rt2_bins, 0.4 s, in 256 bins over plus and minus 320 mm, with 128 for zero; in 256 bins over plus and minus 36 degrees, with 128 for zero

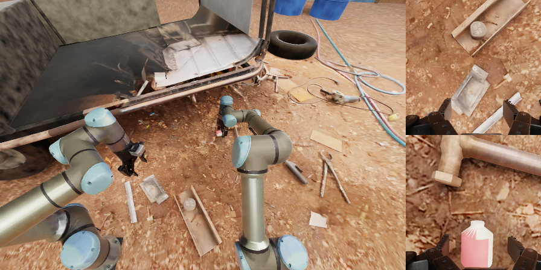R 749 -194 23, 0 0 -100, -95 -31 0, 80. L 301 231 292, -5 -18 -98, -97 26 0, 71. Camera -60 -39 972, 64 -2 -77, 1 -100 3

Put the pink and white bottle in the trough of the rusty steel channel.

0 128 128 129 128 129 128 34 128 128 128 128 128 128 50
